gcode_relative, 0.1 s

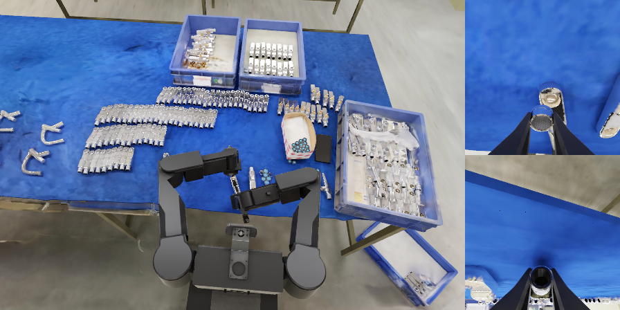R 366 8 18, 47 17 -87, -31 95 1, 21. L 477 57 52, -10 -3 -99, 11 -99 2, 22. Camera -111 19 1220, 52 3 -86, 7 -100 1

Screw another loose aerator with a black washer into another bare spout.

T1 G91 G1 X1.0 Y0.4 Z-0.9 A-0.5 B-0.1 C0.5 S12.4
T2 G91 G1 X0.0 Y0.0 Z0.0 A0.0 B0.0 C0.0 S10.9
